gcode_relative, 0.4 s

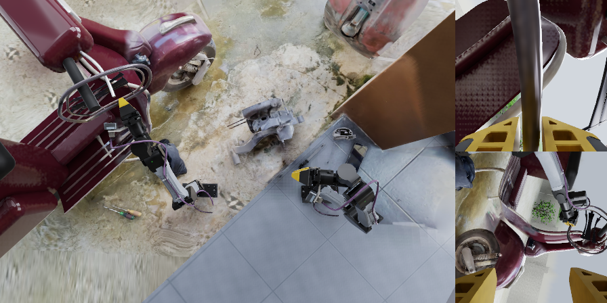R 63 -139 536, 9 98 -19, -18 21 96, 49. L 314 490 687, 80 35 49, -31 -45 84, 11. Camera 0 6 1558, 15 11 -98, 1 -99 -11

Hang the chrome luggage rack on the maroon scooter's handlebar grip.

T1 G91 G1 X0.0 Y0.0 Z0.0 A0.0 B0.0 C0.0 S50.3
T2 G91 G1 X0.0 Y-0.6 Z0.4 A0.1 B-0.3 C-0.1 S0.0
